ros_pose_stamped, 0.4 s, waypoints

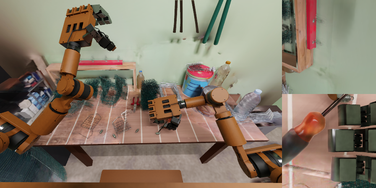R 463 -133 21, 11 -37 -92, -78 -61 15, 6, tips -138 -59 123, -117 -79 115, -82 -94 109, -62 -119 97. L 662 168 438, 41 -38 -83, 79 60 12, 115, tips -130 41 142, -208 171 110, -183 201 106, -153 224 96. Base. Head 0 43. Camera 84 2 627, 73 0 -68, 0 -100 0
right_pose: {position: {x: 0.4625, y: -0.1327, z: 0.0212}, orientation: {x: 0.888, y: -0.415, z: 0.129, w: 0.147}}
right_gripper: {position: 0.0059}
right_thumb: {thumb_x: -0.1383, thumb_y: -0.0591, thumb_z: 0.1233}
right_index: {index_x: -0.1170, index_y: -0.0787, index_z: 0.1151}
right_middle: {middle_x: -0.0818, middle_y: -0.0939, middle_z: 0.1093}
right_ring: {ring_x: -0.0617, ring_y: -0.1193, ring_z: 0.0972}
left_pose: {position: {x: 0.6622, y: 0.1675, z: 0.4383}, orientation: {x: 0.441, y: 0.849, z: -0.077, w: 0.280}}
left_gripper: {position: 0.1148}
left_thumb: {thumb_x: -0.1301, thumb_y: 0.0410, thumb_z: 0.1419}
left_index: {index_x: -0.2079, index_y: 0.1708, index_z: 0.1105}
left_middle: {middle_x: -0.1830, middle_y: 0.2008, middle_z: 0.1065}
left_ring: {ring_x: -0.1531, ring_y: 0.2245, ring_z: 0.0960}
base: {forward: 0.0000, left: 0.0000, turn_left: 0.000}
head: {pan: 0.000, tilt: 0.751}

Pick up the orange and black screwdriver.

right_pose: {position: {x: 0.4619, y: -0.1510, z: 0.0204}, orientation: {x: 0.840, y: -0.507, z: 0.113, w: 0.159}}
right_gripper: {position: 0.0051}
right_thumb: {thumb_x: -0.1375, thumb_y: -0.0586, thumb_z: 0.1241}
right_index: {index_x: -0.1166, index_y: -0.0787, index_z: 0.1163}
right_middle: {middle_x: -0.0809, middle_y: -0.0931, middle_z: 0.1089}
right_ring: {ring_x: -0.0620, ring_y: -0.1198, ring_z: 0.0979}
left_pose: {position: {x: 0.6624, y: 0.1675, z: 0.4374}, orientation: {x: 0.440, y: 0.850, z: -0.078, w: 0.279}}
left_gripper: {position: 0.1140}
left_thumb: {thumb_x: -0.1296, thumb_y: 0.0412, thumb_z: 0.1419}
left_index: {index_x: -0.2074, index_y: 0.1705, index_z: 0.1108}
left_middle: {middle_x: -0.1833, middle_y: 0.2010, middle_z: 0.1059}
left_ring: {ring_x: -0.1531, ring_y: 0.2245, ring_z: 0.0961}
head: {pan: 0.000, tilt: 0.747}
